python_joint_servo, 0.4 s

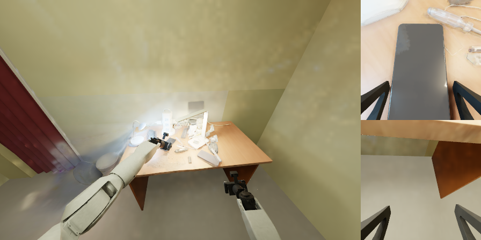R joints 13 -8 -1 104 1 -40 -1, 544 -296 -62, 78 -11 -62, 0 -99 17, 89. L joints 46 29 -50 -58 42 36 12, 834 193 16, 62 -33 -71, -47 -89 0, 89. Torso joints -367. Base. Camera 150 62 686, 86 1 -51, 1 -100 0
right.servo_j([0.225, -0.148, -0.021, 1.810, 0.016, -0.699, -0.015])
right.gripper.move(0.089)
left.servo_j([0.803, 0.511, -0.871, -1.007, 0.738, 0.621, 0.212])
left.gripper.move(0.089)
torso.move(-0.367)
base.move(0.000, 0.000, 0.000)

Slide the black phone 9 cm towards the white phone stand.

left.servo_j([0.747, 0.578, -0.790, -1.229, 0.789, 0.646, 0.124])
left.gripper.move(0.090)
base.move(0.000, 0.000, -0.001)
